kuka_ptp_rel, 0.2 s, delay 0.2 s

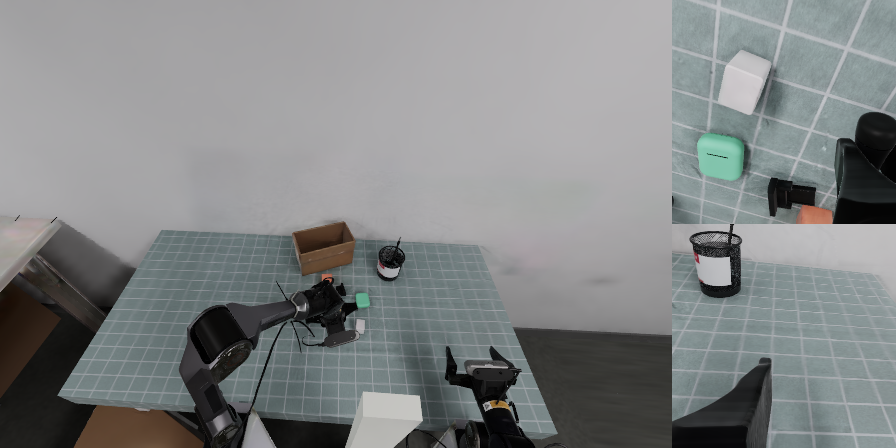R joints -2 0 0 8 23 -12, 178 -289 143, 95 0 -32, 4 -99 10, 100. L joints -45 98 -62 12 44 109, 273 60 71, 25 -7 -97, -28 95 -15, 18. Camera -129 48 896, 69 3 -72, 6 -100 3

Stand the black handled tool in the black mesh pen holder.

L: PTP_REL {A1 1.35, A2 -0.34, A3 -2.20, A4 -4.97, A5 -9.10, A6 -11.38}
L: GRIP(0.0)
